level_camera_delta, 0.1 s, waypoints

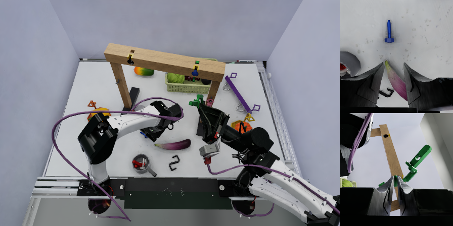R 107 569 354, -86 -26 43, 25 -96 -9, 9. L -66 874 402, -37 88 29, 58 -3 82, 40. Camera 944, 1 86 51, 100 -1 0

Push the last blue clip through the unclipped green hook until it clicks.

R497506499498498498491 L481512503505499509501
